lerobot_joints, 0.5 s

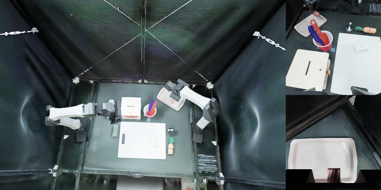R joints -30 94 74 -67 24 81, 227 -271 112, 33 -24 -91, -58 -82 1, 21. L joints 0 72 74 -45 -1 1, 43 136 244, 11 -72 -68, -99 -13 -2, 74. Camera -280 -17 1398, 38 0 -92, 1 -100 1
{"right_j1.pos": -29.8, "right_j2.pos": 93.9, "right_j3.pos": 74.0, "right_j4.pos": -66.6, "right_j5.pos": 24.2, "right_j6.pos": 80.7, "right_grip.pos": 29, "left_j1.pos": 0.4, "left_j2.pos": 72.3, "left_j3.pos": 73.8, "left_j4.pos": -44.6, "left_j5.pos": -0.7, "left_j6.pos": 0.5, "left_grip.pos": 100}

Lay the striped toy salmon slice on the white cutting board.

{"right_j1.pos": -18.3, "right_j2.pos": 92.8, "right_j3.pos": 72.9, "right_j4.pos": -71.5, "right_j5.pos": 24.6, "right_j6.pos": 92.9, "right_grip.pos": 0, "left_j1.pos": 0.4, "left_j2.pos": 72.3, "left_j3.pos": 73.8, "left_j4.pos": -44.6, "left_j5.pos": -0.7, "left_j6.pos": 0.5, "left_grip.pos": 100}
